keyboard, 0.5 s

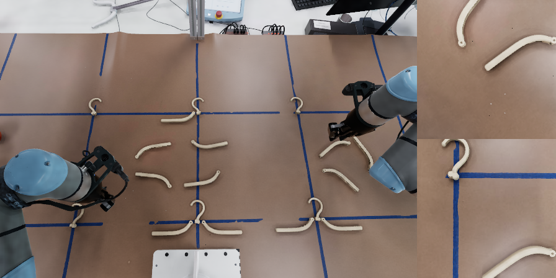R 441 691 274, 0 100 -1, 100 0 3, 31. L -285 691 87, 0 100 0, 75 0 -66, 31. Camera 798, 2 93 36, 100 -2 0

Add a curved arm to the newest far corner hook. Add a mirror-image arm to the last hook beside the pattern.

R> d12 f14 s23 q7 x1 L> d21 f15 w15 e9 x1
